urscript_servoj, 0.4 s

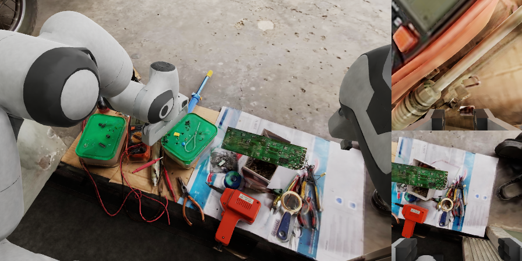R joints -10 -34 -15 -147 -8 112 27, 323 -399 370, -1 3 -100, -3 -100 -3, 78. L joints -11 34 -5 -122 2 146 -34, 502 81 26, -19 2 -98, 87 -46 -17, 27. Camera 6 -100 840, 54 8 -83, 15 -99 0
servoj([-0.1797, -0.6013, -0.2704, -2.5600, -0.1440, 1.9538, 0.4640]) # right
rq_move(0) # right
servoj([-0.1879, 0.5972, -0.0864, -2.1342, 0.0357, 2.5415, -0.5992]) # left
rq_move(166) # left

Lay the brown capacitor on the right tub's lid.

servoj([-0.1915, 0.6318, -0.0804, -2.1068, 0.0413, 2.5615, -0.5808]) # left
rq_move(165) # left
